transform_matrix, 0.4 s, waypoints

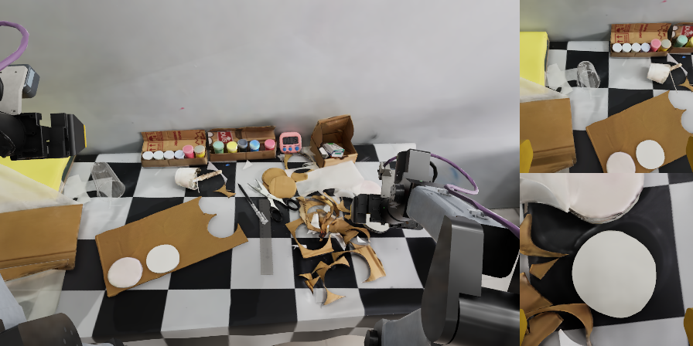R 311 -315 65, 46 -8 -89, -17 -99 0, 91. L 299 317 361, 69 -2 -72, -1 -100 1, 93. Camera -110 2 723, 66 -5 -75, -7 -100 0
right matrix: 0.872 -0.171 0.458 0.311 -0.152 -0.985 -0.078 -0.315 0.465 -0.002 -0.885 0.065; gripper: 0.091
left matrix: 0.722 -0.012 0.692 0.299 -0.001 -1.000 -0.017 0.317 0.692 0.012 -0.722 0.361; gripper: 0.093

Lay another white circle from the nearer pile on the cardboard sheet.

right matrix: 0.863 -0.178 0.473 0.336 -0.157 -0.984 -0.084 -0.327 0.480 -0.001 -0.877 0.023; gripper: 0.092
left matrix: 0.721 -0.014 0.692 0.300 -0.002 -1.000 -0.019 0.317 0.693 0.013 -0.721 0.361
